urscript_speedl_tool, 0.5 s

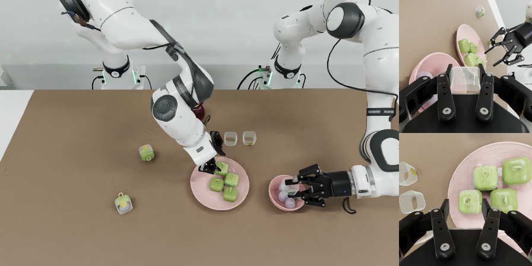R 88 808 475, 48 88 8, -30 25 -92, 54. L 296 774 364, -91 40 8, -31 -80 51, 44. Camera 880, 2 81 59, 100 -2 0

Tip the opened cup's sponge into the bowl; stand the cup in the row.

speedl(in_tool([-0.064, 0.006, -0.065, 0.01, -0.27, 0.31]), a=5) # right
rq_move(57) # right
speedl(in_tool([0.001, 0.001, 0.001, 0.00, 0.00, -1.59]), a=5) # left
rq_move(197) # left
